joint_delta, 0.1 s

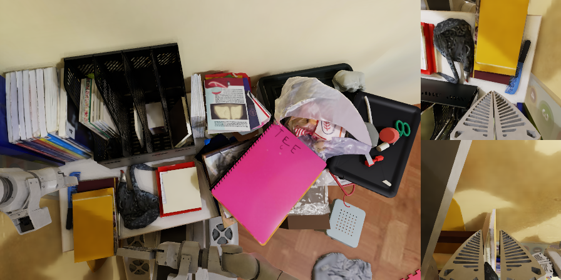R joints -67 -50 -67 -100 -79 19 -31, 195 143 17, 12 99 -10, 2 10 99, 35. L joints -74 -11 -165 -131 -12 -8 20, 402 271 125, 20 -6 -98, -25 96 -11, 0. Camera 298 -104 832, 30 -5 -95, -4 -100 3

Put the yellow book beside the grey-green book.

R500500500500500500500501 L441515498509517445464500
